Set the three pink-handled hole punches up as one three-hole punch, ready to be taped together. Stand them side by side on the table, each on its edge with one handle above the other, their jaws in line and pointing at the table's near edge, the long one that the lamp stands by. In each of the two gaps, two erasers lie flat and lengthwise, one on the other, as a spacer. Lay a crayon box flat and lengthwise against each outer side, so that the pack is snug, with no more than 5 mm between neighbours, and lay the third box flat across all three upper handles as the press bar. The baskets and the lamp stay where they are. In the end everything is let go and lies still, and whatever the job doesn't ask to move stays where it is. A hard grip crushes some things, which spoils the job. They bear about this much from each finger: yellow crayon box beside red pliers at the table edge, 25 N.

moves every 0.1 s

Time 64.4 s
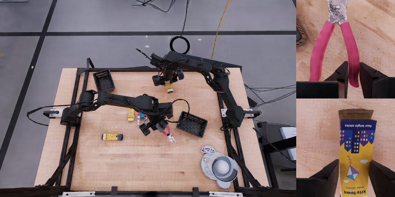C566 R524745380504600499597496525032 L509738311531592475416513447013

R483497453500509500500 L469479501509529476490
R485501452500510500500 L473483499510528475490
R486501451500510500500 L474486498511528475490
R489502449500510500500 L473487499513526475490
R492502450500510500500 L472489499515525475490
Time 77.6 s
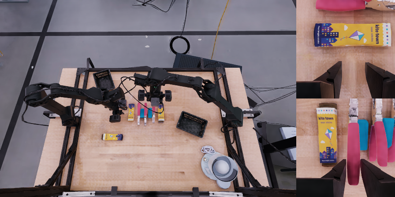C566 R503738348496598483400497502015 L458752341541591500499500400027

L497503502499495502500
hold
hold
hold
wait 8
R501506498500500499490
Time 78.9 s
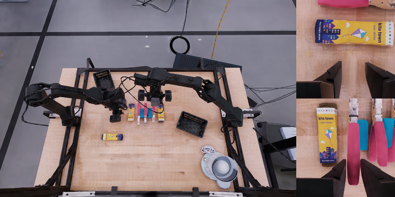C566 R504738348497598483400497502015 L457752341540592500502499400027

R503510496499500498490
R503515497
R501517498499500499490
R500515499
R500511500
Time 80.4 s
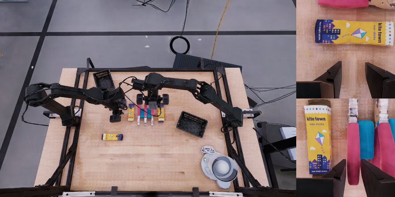C566 R501747347499598481400499501015 L457752341540592500502499400027

R497501500
R498502501
R499503501
R500503500
R500502500
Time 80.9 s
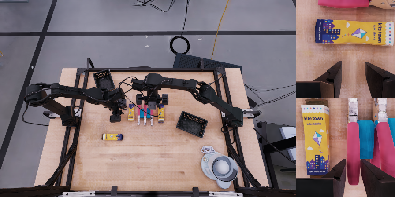C566 R501748347499598481400499501015 L457752341540592500502499400027

hold
hold
hold
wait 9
R500500501500500500514 L500500500500500500530
R500500500500500500514 L499500500499500500530
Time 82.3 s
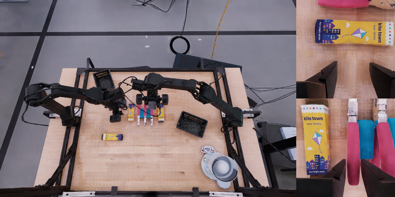C566 R501748347499598481400499501021 L457752341539592500502499400046

R500501500500500500512 L500500500500500500519
hold
R500498501
hold
hold
R500492500500500502500 L501500500
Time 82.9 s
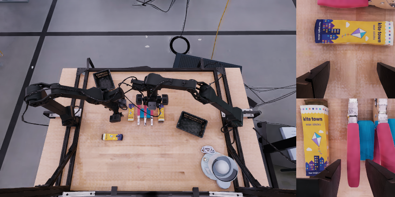C566 R500748346498598481400499501028 L457753341539592500501499400057

R500485500501500504500 L503501500
R500482500501500504500 L506502500500501499500
R500482500500500503500 L508503501501502499500
R502476500500508504500 L507502501
R504469499501518506500 L505501500
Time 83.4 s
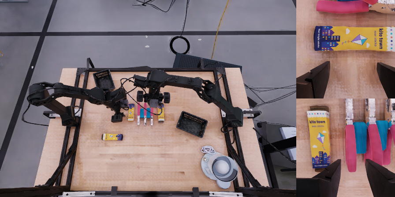C566 R501738347490598483401492508028 L460753341540592500500500400057

R508478498500529505500 L502501500
R511490497498535504500
R515501496496538503500
R516503496495538503500
R519506495494538503500
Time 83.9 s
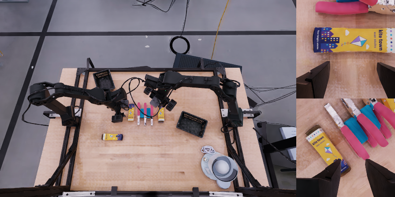C566 R508734345476597491425487564028 L460754341540592500499500400057

R520507495493538504500
R523511495492537505500
R524514494491537505500
R525519493490536506500
R526523494489536506500
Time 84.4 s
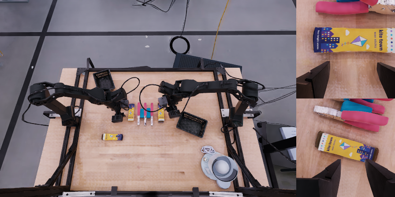C566 R520741342464593498480494598028 L460754341540592500499500400057

R518531495492526505500
R510536498495517503500
R503528499498507501500
R501519500
R500509500
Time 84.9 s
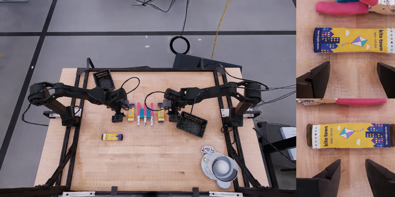C566 R524753341461592501502500600028 L460754341540592500499500400057

R500504500
hold
hold
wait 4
R498503500500500500538 L502504499500500500509
R496508499500500500538 L504508500500499500509
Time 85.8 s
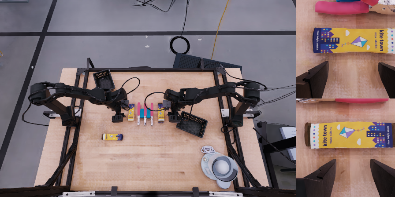C566 R523755341461592501502500600049 L461755341540592500499500400063

R491509499500500501526 L506509499500499501505
R489508499500500501507 L508508499
R487504499 L509505499
R487501500 L510502499
R486500500 L510501499
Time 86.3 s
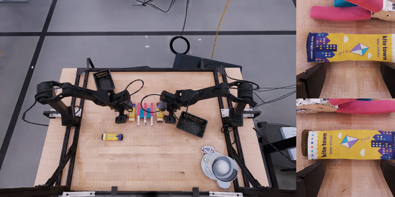C566 R518757341460592501501499600065 L465757341539592500500500400065

R487500500 L510500500
R488500500 L508500500
R490500500 L507499500
R493500501 L505500500
R495500500 L503501501
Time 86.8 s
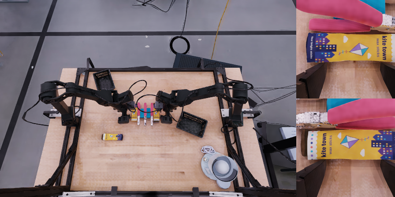C566 R513758341460592501501499600065 L468757341539592500500500400065

R498500500
hold
hold
hold
R501496499 L498494500500500500488
R503492500 L496487500500500499488
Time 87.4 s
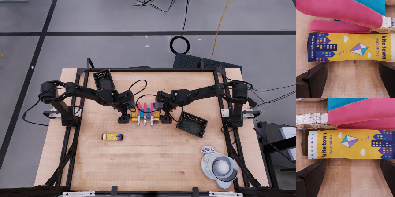C566 R513757341461592501501500600065 L468756341539592500500500400058

R507481501 L489476494499501501493
R511474501 L483468487498501504500
R517471507499502499500 L480475468497503509500
R522473513497505499500 L476488453496504514500
R526478520496508499500 L476495447498504516500
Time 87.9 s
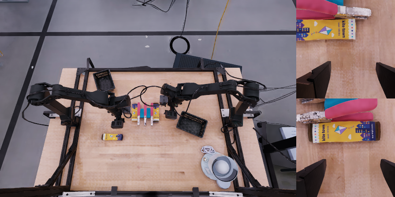C566 R520744345462592501506502600065 L460746327527596495496496400055

R527484522496509499500 L473497448500504517500
R530488522496509499500 L468498451502505517500
R530489522496510500500 L465498454504505517500
R527491517496509500500 L470506466505504513500
R524493514496508499500 L477514476505503509500
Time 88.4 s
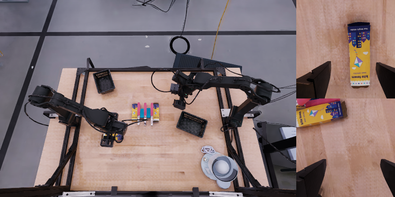C566 R534738355463593501522508597065 L445746306500600500490500401055

R517496508497505499500 L487516489503502505500
R511498506498503500500 L496514497
R504498502 L500508501
L500503500
hold
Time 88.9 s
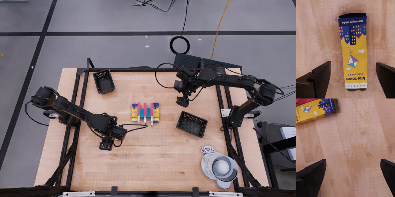C566 R538737357463593500527510596065 L443750304498600502489501401055

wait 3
L501503499500496500500
L502504499500492500500
L502509497500491500500
L502512497500492500500
L501513499500495500500
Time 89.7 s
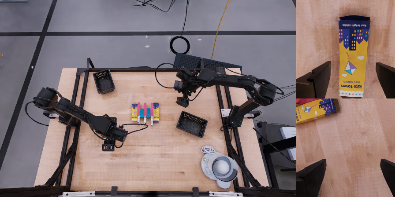C566 R538737357463593500527511596065 L444754303498600502500502400055

L501511500
L500509500
L500507500
L500503500
hold
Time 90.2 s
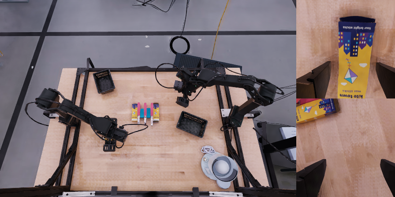C566 R538737357463593500527511596065 L444757303498600502501502400055

hold
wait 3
L499501500500500500494
L500500500500500500494
L499500500500500500488
L501500500500500500488
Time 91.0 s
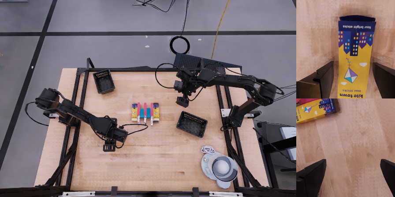C566 R538737357463593500527511596065 L444757303498600502501502400043

L500501500500500500488
L500500500500500500488
L500499500500500500488
L500500500500500500488
L500500500500500500494
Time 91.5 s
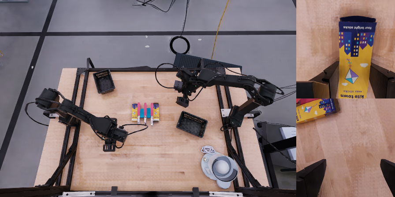C566 R538737357463593500527511596065 L444757303498600502501502400033

L500500500500500500494
L501493500500500500494
L500486500500500500504
L506469503
L510457507
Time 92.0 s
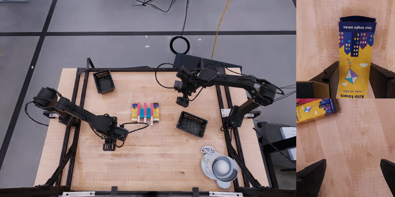C566 R538737357463593500527511596065 L446749304498600502501502400033

L527459520502501499500
L539469531504501498500
L546479542505500499500
L544483545505500500500
L541486549506500500500
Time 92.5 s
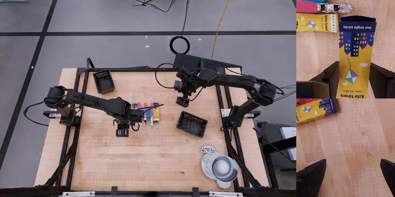C566 R538737357463593500527511596065 L465736322498600508500508400033

L539487550506501500500
L538487551506501502500
L539487550506501503500
L535491542507501504500
L531493535507500504500
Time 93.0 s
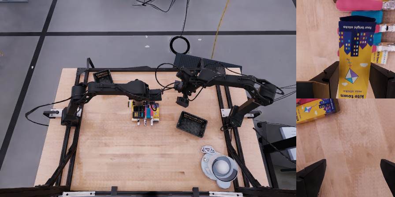C566 R538737357463593500527511596065 L484731345494598519498519402033

L521497523505500503500
L513497515503500501500
L506499507
L502500501
hold
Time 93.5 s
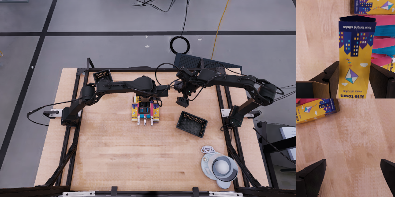C566 R538737357463593500527511596065 L489731350492597523498523403033

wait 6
L503508500
L507516500
L507519500
L506518499
L503514500
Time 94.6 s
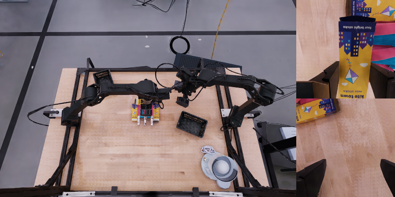C566 R538737357463593500527511596065 L491738350492597523497523403033

L501512500
L500508500
L500505500
L500503500
hold
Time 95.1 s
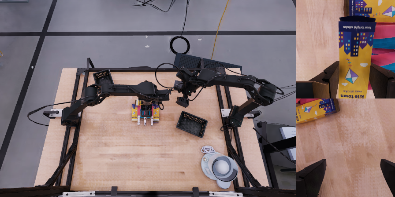C566 R538737357463593500527511596065 L491741350492597523497523403033

hold
hold
L500500500500500500514
L500499500500500500514
L500500500500500500510
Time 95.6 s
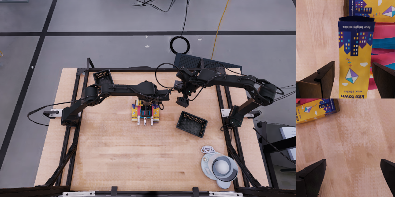C566 R538737357463593500527511596065 L491741350492597523497523403045

hold
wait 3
L500493498
L501486497
L502481496
L501482495500500498500
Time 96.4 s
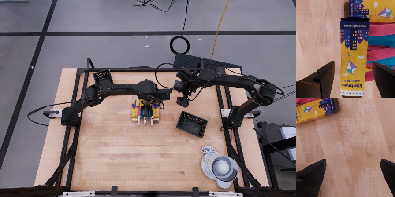C566 R538737357463593500527511596065 L491736348493597523497523403046

L494471493501501496500
L487458491501500495500
L472464491
L461476494500500501500
L469489498
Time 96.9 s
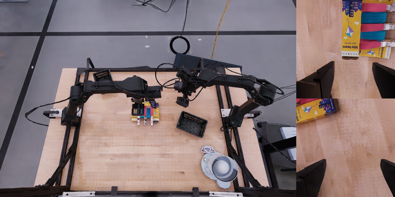C566 R538737357463593500527511596065 L481721345497597524498524403046

L480493499
L491497499
L498499500
hold
hold
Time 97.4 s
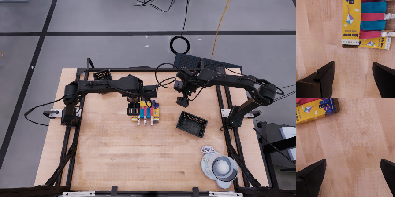C566 R538737357463593500527511596065 L477720345496597524498524403046

hold
hold
hold
hold
hold
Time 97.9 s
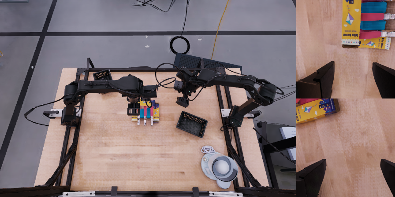C566 R538737357463593500527511596065 L477720345496597524498524403046

hold
hold
hold
hold
hold
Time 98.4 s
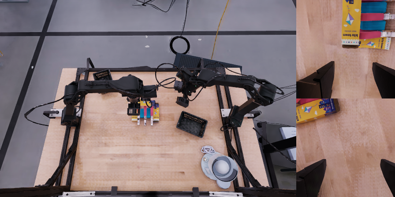C566 R538737357463593500527511596065 L477720345496597524498524403046

done
